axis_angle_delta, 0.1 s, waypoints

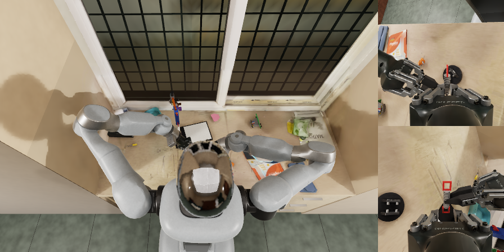R 377 1 142, 21 68 -70, 37 61 71, 32. L 355 16 150, -13 -57 -81, -26 81 -53, 13. Camera -151 26 1309, 50 2 -86, 0 -100 -2

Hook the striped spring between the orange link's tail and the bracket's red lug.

right position: 0.2 0.6 -0.5; rotation: 0.68 0.58 -0.44 1.0; gripper: 3.2
left position: 0.0 0.0 0.0; rotation: 0.42 -0.83 -0.36 0.8; gripper: 0.0
